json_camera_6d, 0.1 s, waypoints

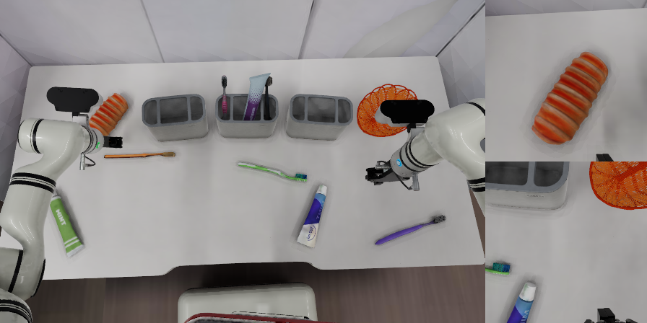R 310 44 790, -1 30 96, 100 -2 2, 0. L -337 -47 878, -8 -2 100, 100 2 8, 0. Camera 877, 1 -30 -95
{"right": {"position": [0.310, 0.044, 0.790], "rotation": [-0.019, -0.955, 0.295, 1.000, -0.015, 0.017], "gripper": 0.000}, "left": {"position": [-0.337, -0.047, 0.878], "rotation": [0.019, -1.000, -0.020, 0.997, 0.018, 0.076], "gripper": 0.000}}

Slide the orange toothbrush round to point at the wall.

{"right": {"position": [0.310, 0.043, 0.790], "rotation": [-0.020, -0.955, 0.295, 1.000, -0.015, 0.017], "gripper": 0.000}, "left": {"position": [-0.340, -0.047, 0.883], "rotation": [0.006, -1.000, 0.000, 0.997, 0.006, 0.081], "gripper": 0.000}}
